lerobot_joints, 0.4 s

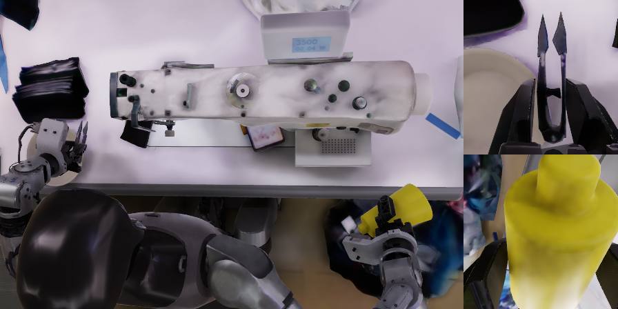R joints 66 -57 -42 -3 -54 -38 5, 51 -406 89, 45 -11 -89, 84 40 38, 61. L joints 11 52 37 -41 -53 92 -9, 163 276 56, 38 -6 -92, -21 -98 -3, 23. Camera 161 -207 863, -1 15 -99, 3 -99 -15
{"right_j1.pos": 66.1, "right_j2.pos": -57.4, "right_j3.pos": -42.4, "right_j4.pos": -2.6, "right_j5.pos": -54.0, "right_j6.pos": -37.6, "right_j7.pos": 4.6, "right_grip.pos": 75, "left_j1.pos": 10.5, "left_j2.pos": 52.2, "left_j3.pos": 36.6, "left_j4.pos": -40.9, "left_j5.pos": -53.2, "left_j6.pos": 91.9, "left_j7.pos": -9.4, "left_grip.pos": 28}

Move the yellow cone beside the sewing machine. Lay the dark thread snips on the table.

{"right_j1.pos": 78.7, "right_j2.pos": -49.1, "right_j3.pos": -38.1, "right_j4.pos": -18.2, "right_j5.pos": -22.0, "right_j6.pos": -41.6, "right_j7.pos": 12.3, "right_grip.pos": 25, "left_j1.pos": 7.7, "left_j2.pos": 50.7, "left_j3.pos": 27.0, "left_j4.pos": -36.8, "left_j5.pos": -73.8, "left_j6.pos": 85.3, "left_j7.pos": 15.6, "left_grip.pos": 0}
